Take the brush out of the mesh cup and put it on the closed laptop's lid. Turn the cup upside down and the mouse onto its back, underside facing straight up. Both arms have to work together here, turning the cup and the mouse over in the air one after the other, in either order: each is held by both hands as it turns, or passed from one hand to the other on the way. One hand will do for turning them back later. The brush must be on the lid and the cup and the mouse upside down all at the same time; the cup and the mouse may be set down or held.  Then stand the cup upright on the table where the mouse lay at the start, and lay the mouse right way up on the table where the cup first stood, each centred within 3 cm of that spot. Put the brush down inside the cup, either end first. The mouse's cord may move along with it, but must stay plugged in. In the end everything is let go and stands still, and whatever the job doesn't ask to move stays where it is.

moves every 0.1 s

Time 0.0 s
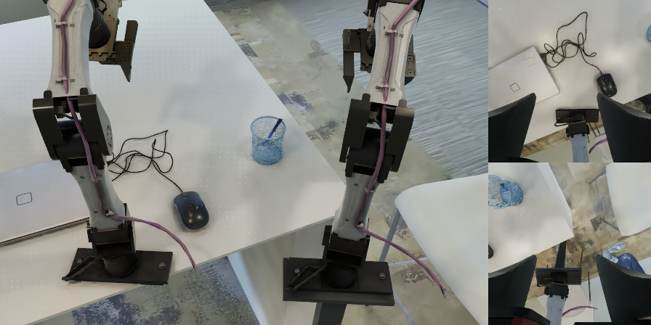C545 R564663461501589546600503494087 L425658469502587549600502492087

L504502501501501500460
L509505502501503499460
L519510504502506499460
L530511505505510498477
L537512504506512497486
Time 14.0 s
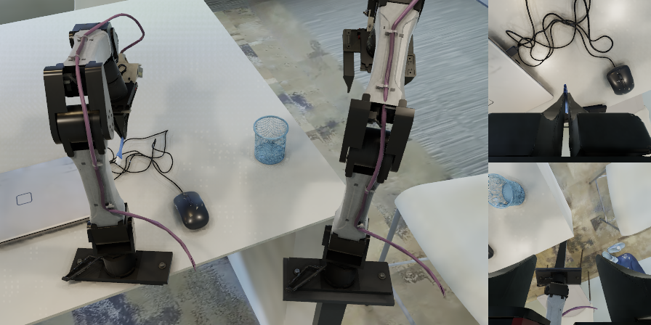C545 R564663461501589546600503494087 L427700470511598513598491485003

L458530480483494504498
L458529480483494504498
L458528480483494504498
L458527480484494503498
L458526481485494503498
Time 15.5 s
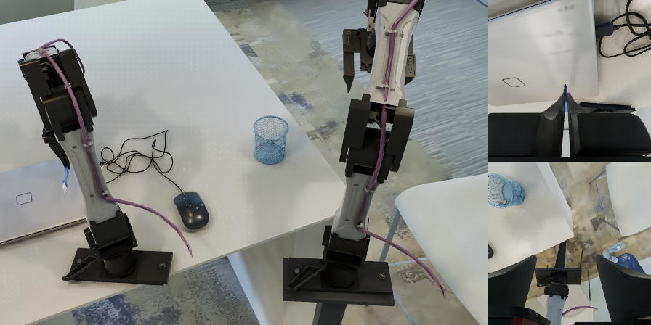C545 R564663461501589546600503494087 L392716460499599487599502510003

L501526488492500497498
L501524488493500497498
L501523488493500497498
L501524488493500497498
L501524488493500497498
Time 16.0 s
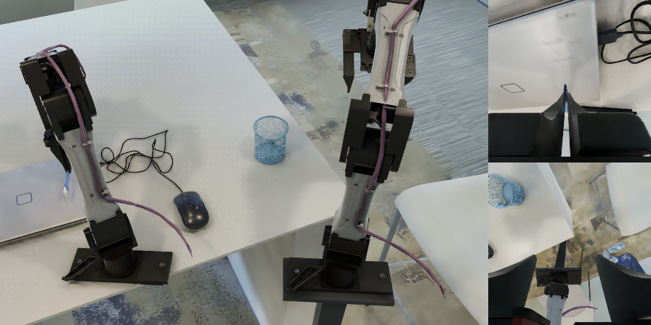C545 R564663461501589546600503494087 L392719460499599487599502510003

L502522488492500497498
L502519488493500497498
L501518488493500497498
L502517488493500497498
L502516488493500497498
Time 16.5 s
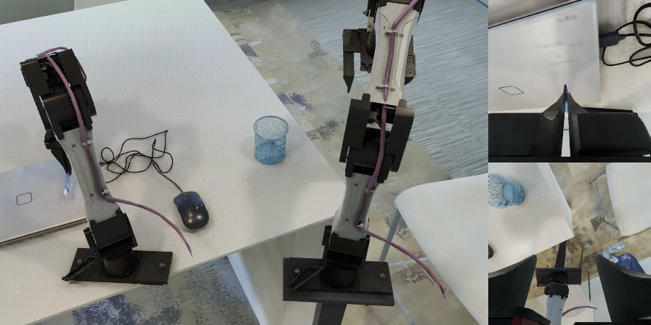C545 R564663461501589546600503494087 L392721460499599486599502510003

L502517488493500497498
L501514490494500497498
L500507495497500498498
L500502498
hold
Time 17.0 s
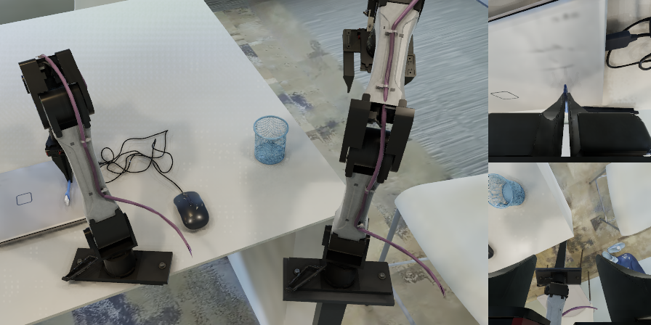C545 R564663461501589546600503494087 L392725457502598480599500510003

hold
hold
hold
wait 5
L500500501500500500524
L500500501500500500524
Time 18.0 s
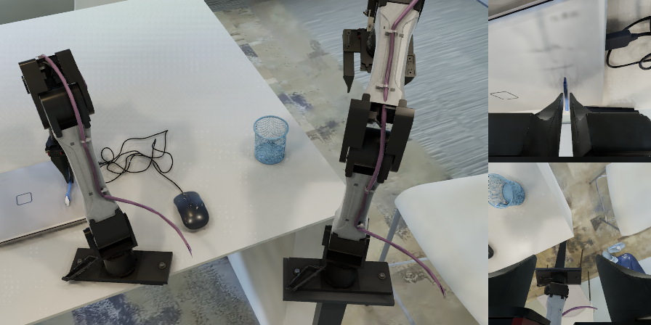C545 R564663461501589546600503494087 L392725457502598480600500510017

L500500501500500500517
hold
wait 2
L500492500
L500484500
L504471503502501501500
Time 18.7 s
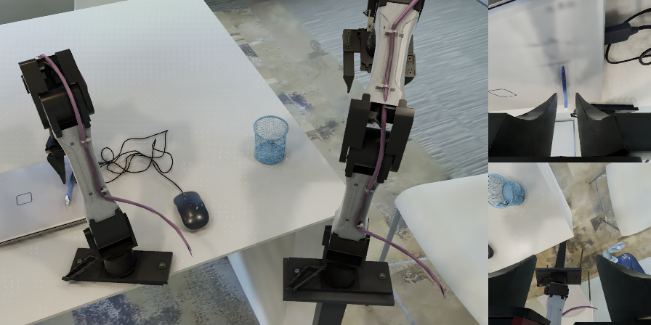C545 R564663461501589546600503494087 L393724456503597478599499510025

L506461508505501502500
L517462513508501502514
L528466517511502503514
L539474518511502501508
L545479516511501499500
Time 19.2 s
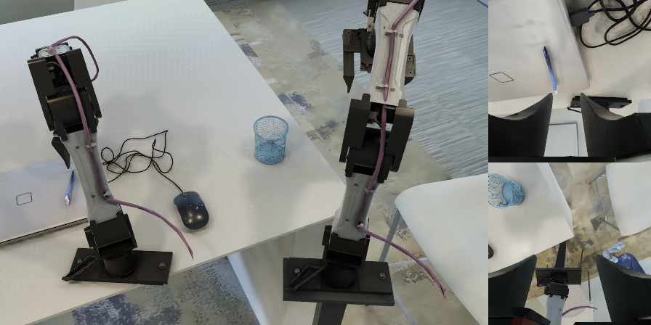C545 R564663461501589546600503494087 L400713460500599484600501505039

L547483512510500498500
L549485509509499497500
L549485509509499497500
L549485510509499497500
L549485511510499497500
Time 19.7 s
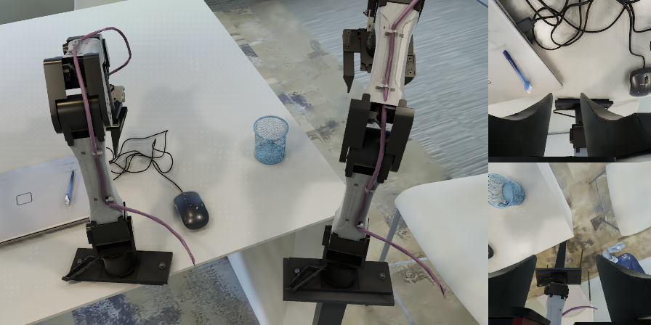C545 R564663461501589546600503494087 L418709464500600493600500500039

L549486510510499497500
L549486509509498497500
L548485508509498497500
L548485509509498497500
L548483510510499497500
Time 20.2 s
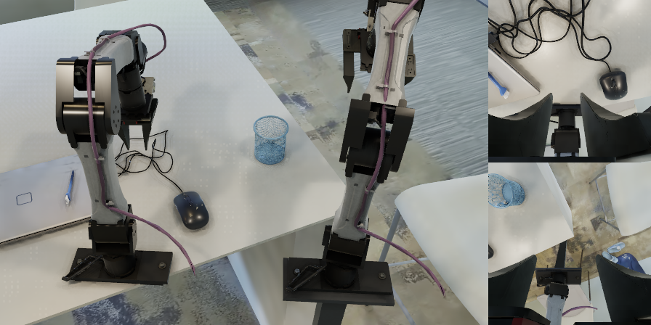C545 R564663461501589546600503494087 L436707467501600501600499496039

L548482511510499496500
L548479514511499496500
L548478515512499496500
L548478515512499496500
L547479514511499496500
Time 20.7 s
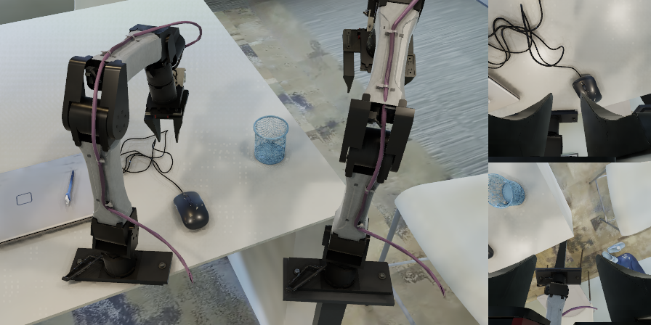C545 R564663461501589546600503494087 L452703471503599510600498492039

L546480515511498497500
L546482515510499497500
L545486514509499498500
L544488514508499499500
L543487514509499499500
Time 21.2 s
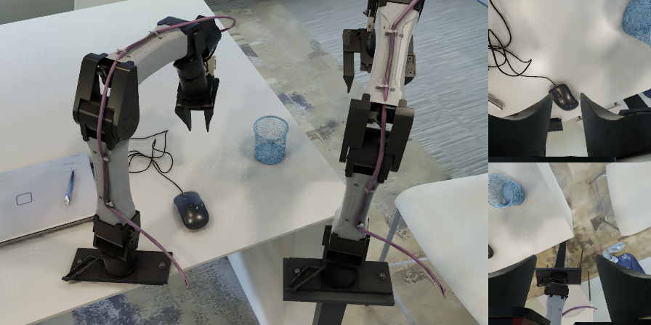C545 R564663461501589546600503494087 L472698475507597521599495487039

L544487515509499499500
L544488514509499499500
L544492514509499499500
L544496514509499499500
L544498514509499499500
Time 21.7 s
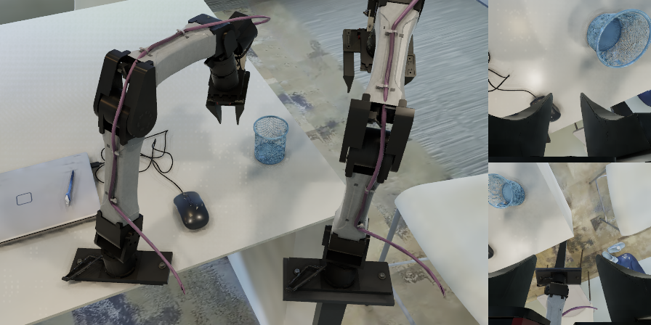C545 R564663461501589546600503494087 L490697480509595530599495484039

L544499514510500499500
L544498513510500499500
L544498513510500499500
L543498513509500499500
L539498512508499499500
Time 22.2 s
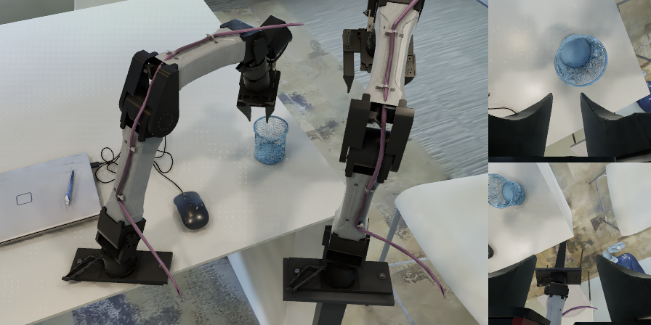C545 R564663461501589546600503494087 L507699484511592538598496480039

L531497510507499499500
L527496509507499498500
L524495508507499498500
L522495507506499499500
L519496506505499499500
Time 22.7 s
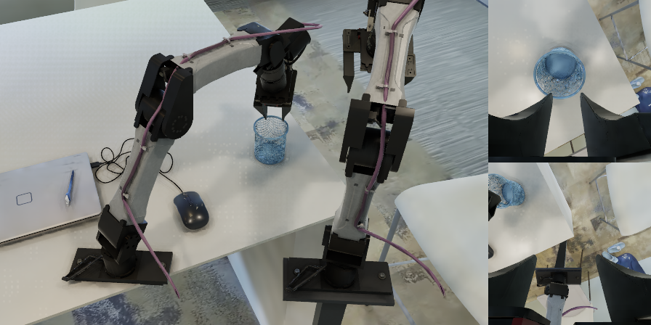C545 R564663461501589546600503494087 L516700487513589543598497479039

L516496505505499499500
L513496503504499499500
L514495504504500499500
L515495504504500499500
L515496503504500499500
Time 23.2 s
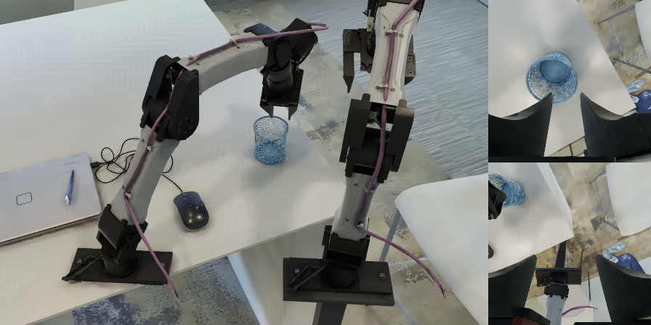C545 R564663461501589546600503494087 L519700488513588545598497478039

L513497502503500499500
L510496501503499499500
L508495502503499499500
L507495502503499499500
L507495501
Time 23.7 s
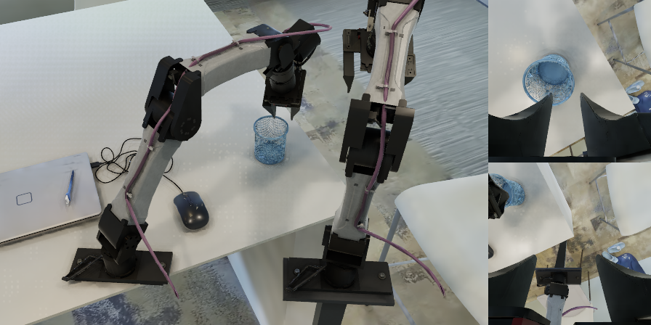C545 R564663461501589546600503494087 L521700488513588546597497478039

L506496501
L506496501
L506496501
L504497501
hold
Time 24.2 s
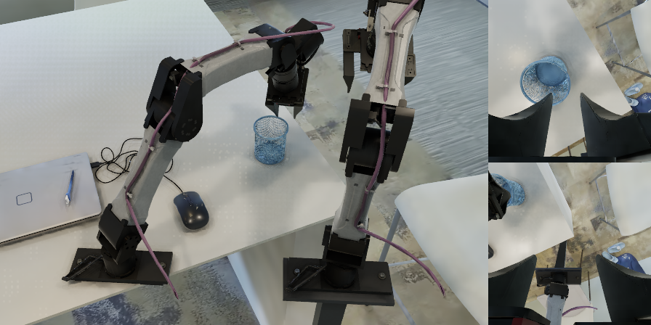C545 R564663461501589546600503494087 L522699488514587548597497478039

hold
hold
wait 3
L502506500
L503512501
L502525500
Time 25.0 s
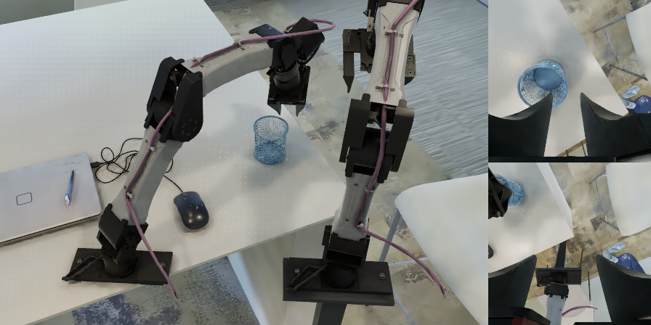C545 R564663461501589546600503494087 L524699490516585550597495478039

L500538497497501503500
L496545494496501504500
L495545493496501504500
L494537492496501504500
L494528492497501504500
